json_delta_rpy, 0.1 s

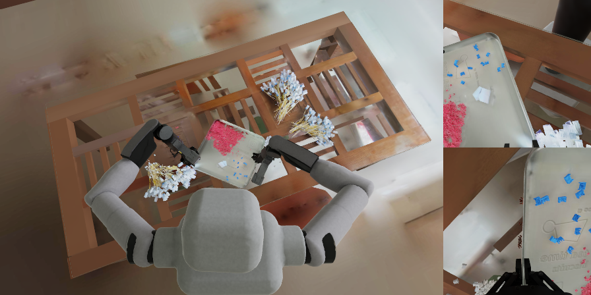R 375 -155 57, 7 16 -98, 40 90 17, 3. L 361 147 114, -23 -43 -87, -76 64 -12, 32. Camera 30 14 1274, 32 1 -95, 0 -100 -1

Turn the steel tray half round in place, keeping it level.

{"right": {"position": {"x": 10.4, "y": -3.0, "z": 0.3}, "rotation": {"roll": 0.2, "pitch": -0.1, "yaw": 3.7}, "grip": 0.00}, "left": {"position": {"x": -1.6, "y": -4.0, "z": -2.5}, "rotation": {"roll": 0.0, "pitch": -0.6, "yaw": -3.0}, "grip": 0.44}}
